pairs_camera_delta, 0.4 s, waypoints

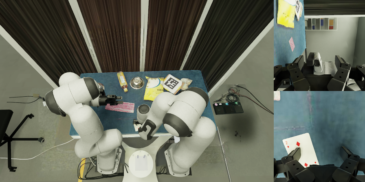R 45 268 1202, 1 48 88, 100 -2 0, 85. L -117 69 1104, 100 -2 1, 0 -48 -88, 68. Camera 1189, 0 -48 -88

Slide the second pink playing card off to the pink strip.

R: position x=-13 y=+15 z=-6 rotation rx=+0.0 ry=+0.2 rz=+0.2 | L: position x=+0 y=+0 z=+0 grip=+1
